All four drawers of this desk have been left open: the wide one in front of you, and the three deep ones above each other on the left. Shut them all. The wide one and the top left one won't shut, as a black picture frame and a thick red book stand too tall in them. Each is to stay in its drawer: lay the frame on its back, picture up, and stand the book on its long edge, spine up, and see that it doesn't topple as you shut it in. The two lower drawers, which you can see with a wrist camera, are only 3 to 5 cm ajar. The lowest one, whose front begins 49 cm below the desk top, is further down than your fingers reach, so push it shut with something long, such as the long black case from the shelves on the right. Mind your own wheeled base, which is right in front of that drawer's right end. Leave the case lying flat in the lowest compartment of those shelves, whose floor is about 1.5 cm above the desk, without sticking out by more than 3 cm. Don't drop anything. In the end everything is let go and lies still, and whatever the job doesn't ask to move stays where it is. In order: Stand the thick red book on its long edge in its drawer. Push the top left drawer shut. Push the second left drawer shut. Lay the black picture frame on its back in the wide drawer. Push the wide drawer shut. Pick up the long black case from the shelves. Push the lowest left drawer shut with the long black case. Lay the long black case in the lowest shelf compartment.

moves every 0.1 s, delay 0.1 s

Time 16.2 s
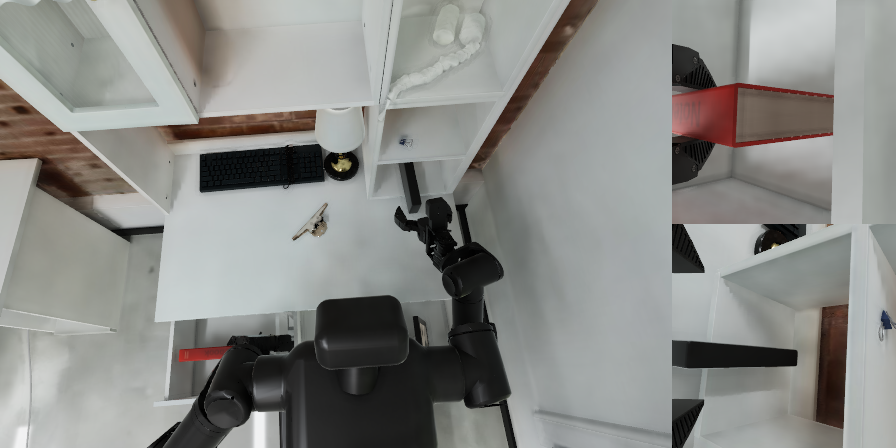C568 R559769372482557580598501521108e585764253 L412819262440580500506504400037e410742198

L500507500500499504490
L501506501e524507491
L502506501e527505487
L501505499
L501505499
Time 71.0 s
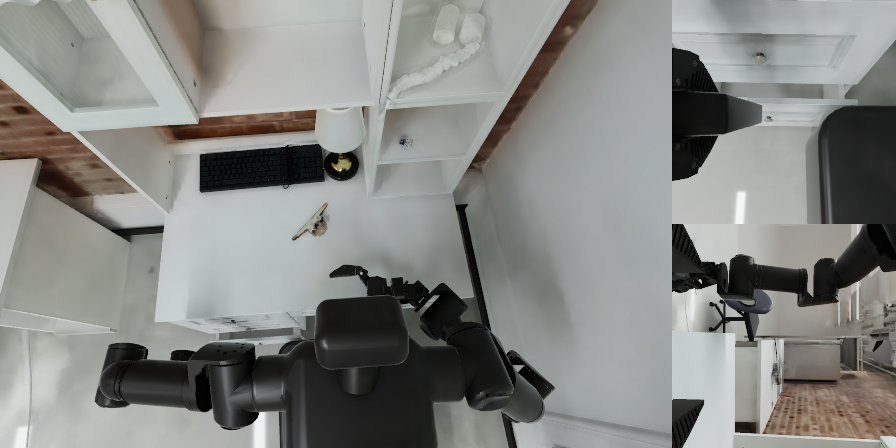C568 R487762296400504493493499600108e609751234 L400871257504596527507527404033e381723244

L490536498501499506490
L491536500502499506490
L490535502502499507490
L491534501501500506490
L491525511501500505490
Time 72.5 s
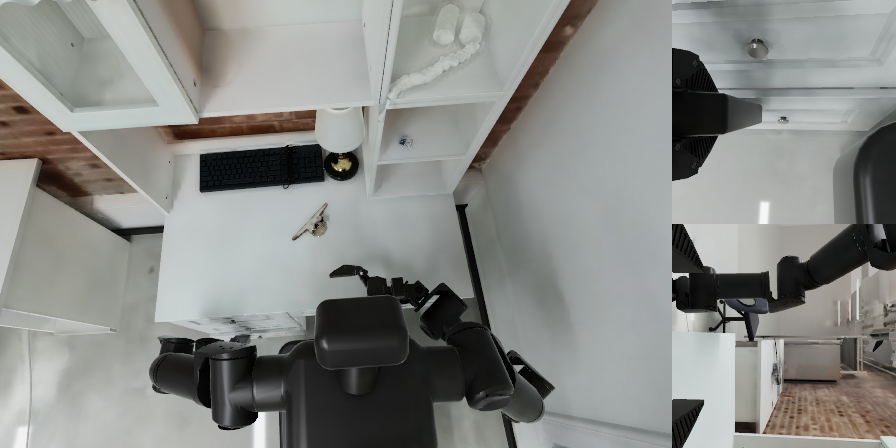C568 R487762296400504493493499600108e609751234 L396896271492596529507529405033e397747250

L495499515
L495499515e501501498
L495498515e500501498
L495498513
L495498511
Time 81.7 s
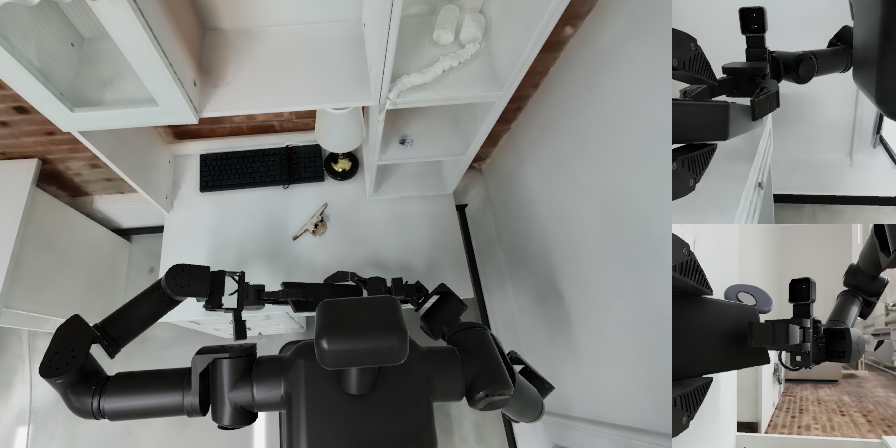C568 R488763296400504494494500600076e609751234 L481760295593537506463593498062e375695245

R500498500 L499503498499500501532
R500498500 L499503498499501501522
R500498500 L499503498500501501510
R500498500 L499502499
L499503498
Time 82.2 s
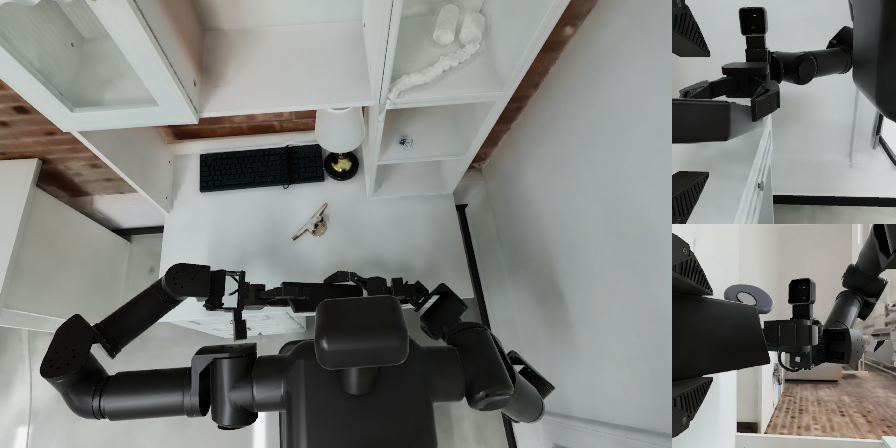C568 R488763296400504493493500600076e610751234 L481760296593536506464593498100e375695245

L499503498
L499502498
R513503505 L499502498
R526507509 L499503498
R533512514499502499490 L499503498
R532512515499504499490 L499503498
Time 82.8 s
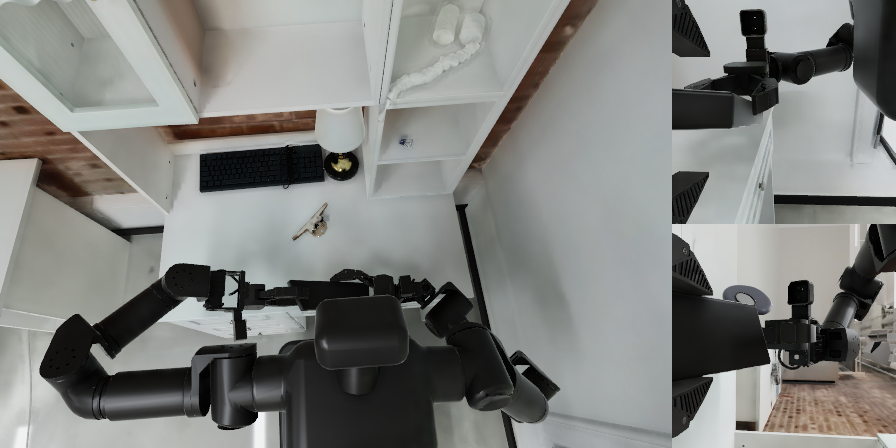C568 R494763298400503493493499600076e612749233 L481760296593537506464593498101e375695245

R531511518498508498490 L499502498
R530511521497511496490 L499502498
R528510523497515495490 L499502498
R526508523497517496490 L499502498
R526508522496517496490 L499502498
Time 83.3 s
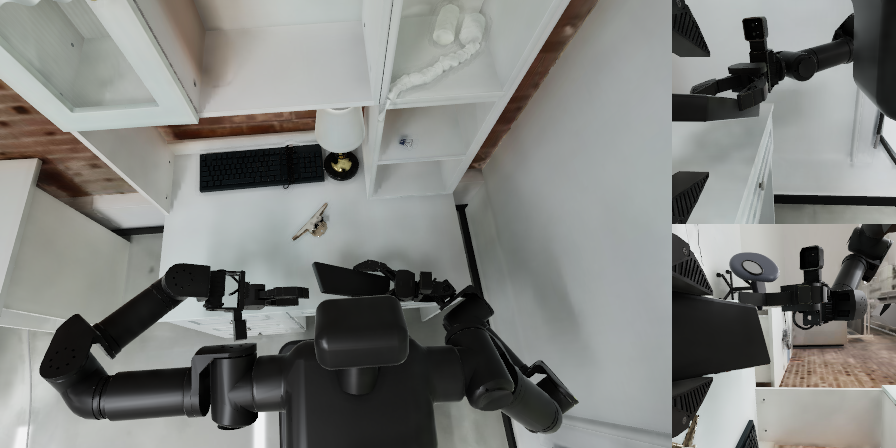C568 R509768309401508512512503599076e617743228 L481760296593537506463593498101e375695245

R527508523496517496490 L499502498
R527507524497517496490 L499502498
R526508524496517496490 L499501499
R526507523496517495490
R526506523497518496490
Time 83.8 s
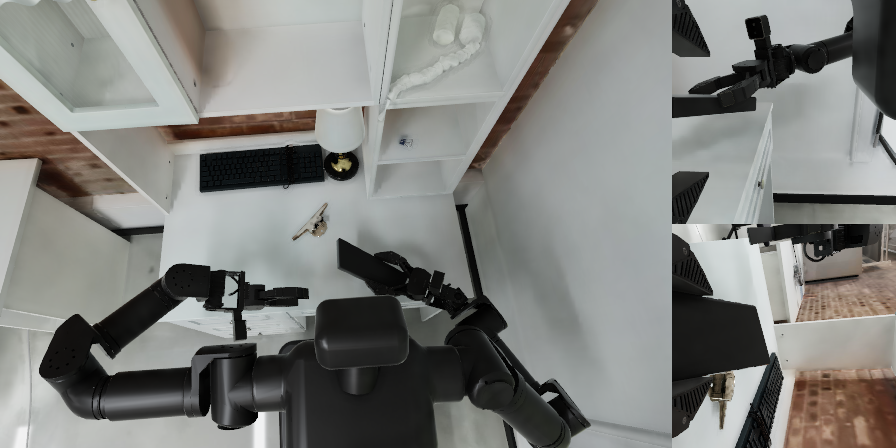C568 R522771321410516541542507590076e617738219 L481761295593537506463593498101e375695245

R527506523497517496490
R527508523497517496490
R527506524497517496490
R526506524497517496490
R526505524497517495490
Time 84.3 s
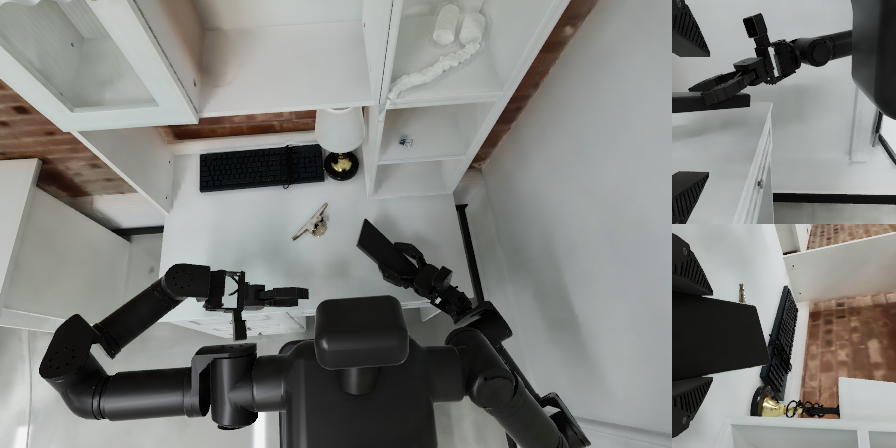C568 R536775333428525565568508573076e614737212 L480761295593537506463593498101e375695245

R526504524497518495490
R525503525498517496490e484512497
R525503526498517496490
R524503527498516496490
R520501527499515497490
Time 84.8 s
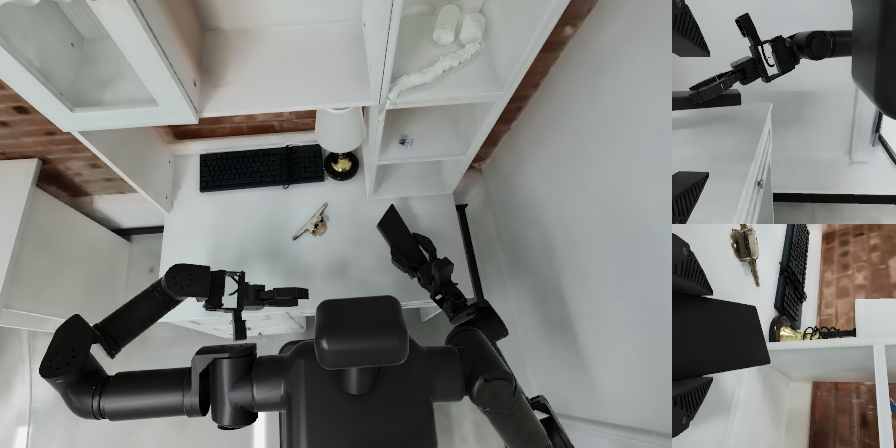C568 R549779345454535582588505547076e607742211 L480761295593537506463593498101e375695245

R518501529499513497490
R516502530499512497490
R514501532500511498490
R511503532499510498490
R509503533499509498490
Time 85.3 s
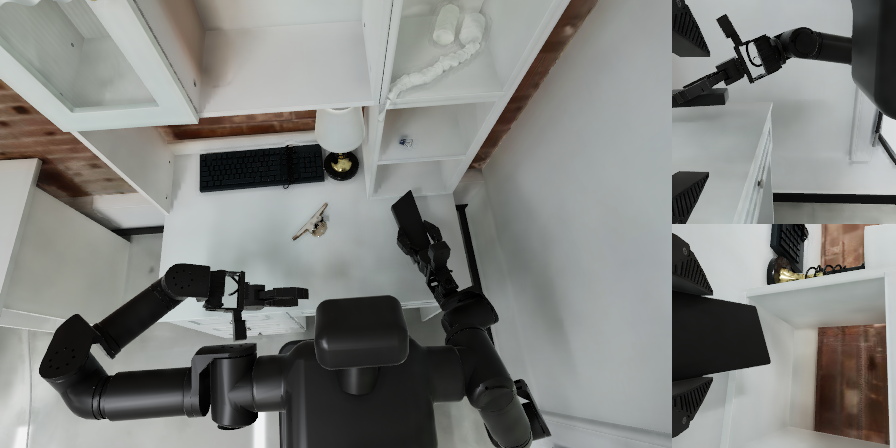C568 R558781359475540588596502526076e600751219 L480761295593537506463593498101e375695245

R507501535500507499490
R504502536500506499490
R504502536500505499490
R500501537501503500490
R500502538501503500490
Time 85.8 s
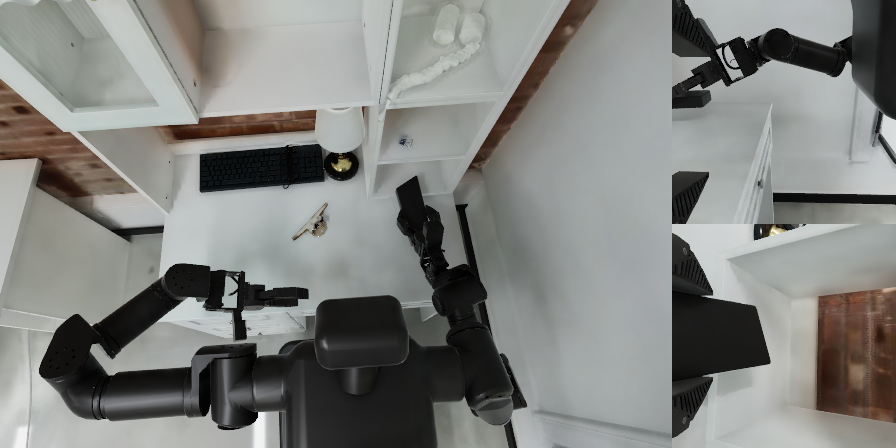C568 R561784375485541590599501516076e594760235 L480761295593537506463593498101e375695245

R498503538e497505539
R497502539501502499490e499503539
R498501539
R498501539501502499490
R499501539
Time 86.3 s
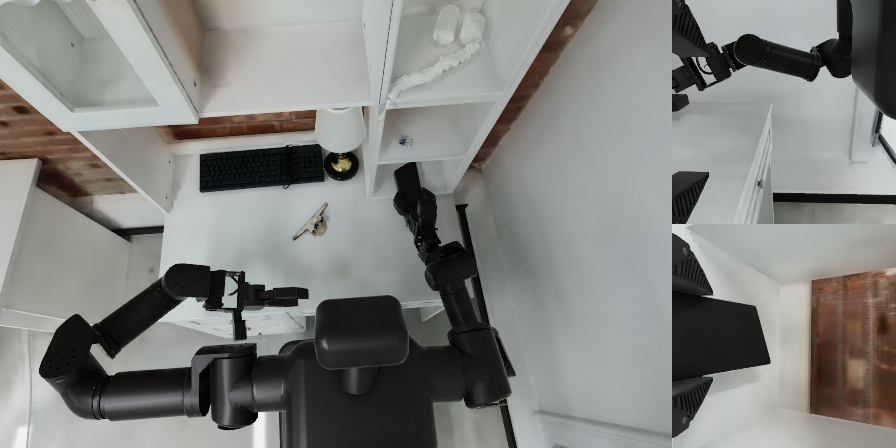C568 R560786393489541590599500512076e591762252 L480761295593537506463593498101e375695245

R497501539501502500490
R498501537
R497500533500502500490e496494533
R499499525e501494525
R499498521
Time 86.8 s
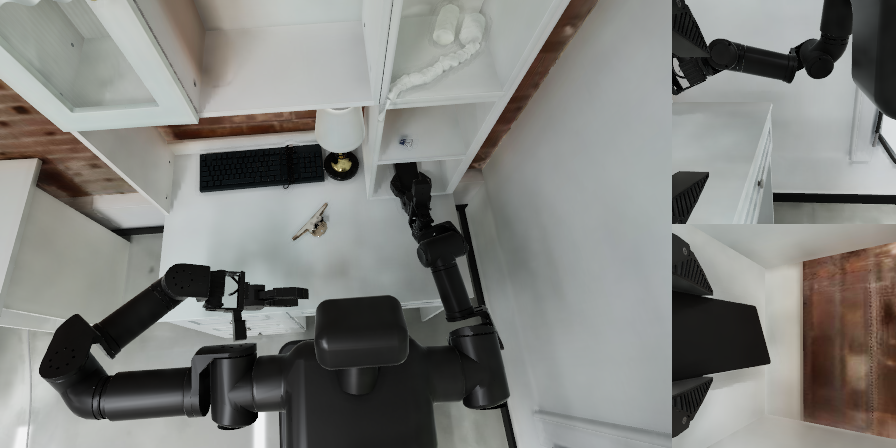C568 R559788409491541591600501509076e587761267 L480761295593537506463593498101e375695245

R500501518
R499501517501501499490
R499500514
R499499510e503495511
R501500508e506495510
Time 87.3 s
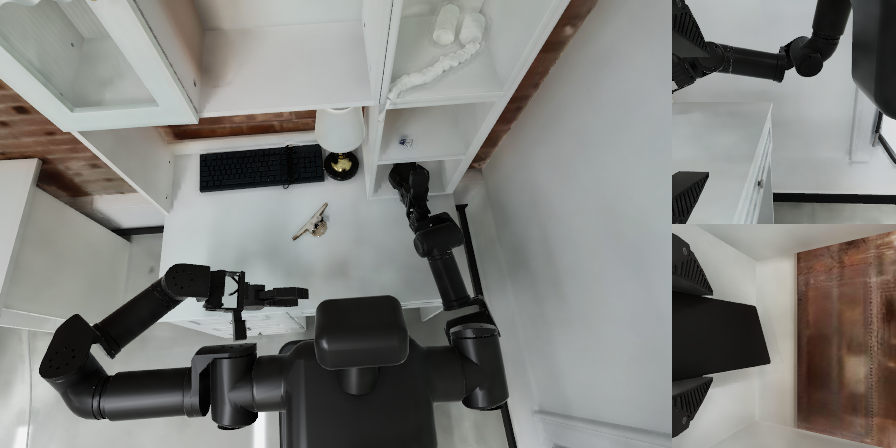C568 R559790416492541591600501508076e585760274 L480761295593537506463593498101e375695245

R501501508
R501503507
R500503507
R500504507
R500503504
